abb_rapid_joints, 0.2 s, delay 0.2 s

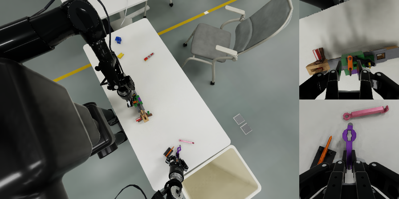R joints 29 -33 9 30 58 13 -29, 357 -370 30, 44 32 -84, 66 -75 6, 11. L joints -90 0 36 -91 22 -3 30, 254 59 113, 2 -16 -99, 23 96 -15, 36. Camera 280 -142 846, 11 21 -97, 89 -46 0
T_ROB_R: MoveAbsJ [29.0,-33.2,9.4,29.8,57.8,12.9,-29.4], vmax, fine, tool0;
T_ROB_R: g_MoveTo 10.7;
T_ROB_L: MoveAbsJ [-89.7,0.4,35.5,-91.4,21.8,-3.2,30.3], vmax, fine, tool0;
T_ROB_L: g_MoveTo 35.7;

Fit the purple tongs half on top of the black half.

T_ROB_R: MoveAbsJ [34.9,-47.4,6.0,59.4,49.1,4.2,-19.2], vmax, fine, tool0;
T_ROB_R: g_MoveTo 0.0;
T_ROB_L: MoveAbsJ [-101.4,1.5,34.2,-100.1,26.6,-5.2,32.8], vmax, fine, tool0;
T_ROB_L: g_MoveTo 37.7;
